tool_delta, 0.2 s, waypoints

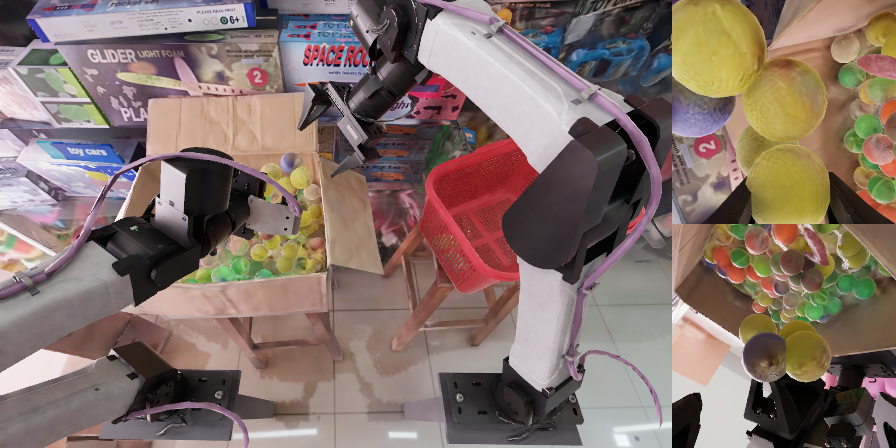R -27 367 367, -66 74 -11, 56 39 -72, 89. L -133 427 336, 23 52 82, -22 85 -48, 32. Camera 1421, -1 85 52, 100 1 0

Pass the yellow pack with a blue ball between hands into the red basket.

R500500500500500500501 L499503501499500500468
